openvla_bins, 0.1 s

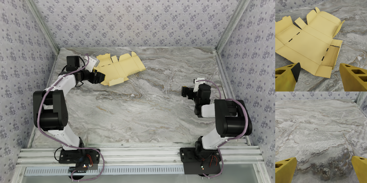R 333 -21 1050, 5 -49 87, 100 3 -4, 93. L -220 -103 1014, 55 -16 82, 79 41 -45, 64. Camera 942, 0 -52 -86

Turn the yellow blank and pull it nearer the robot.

128 128 128 128 128 128 255 132 126 130 127 131 132 168
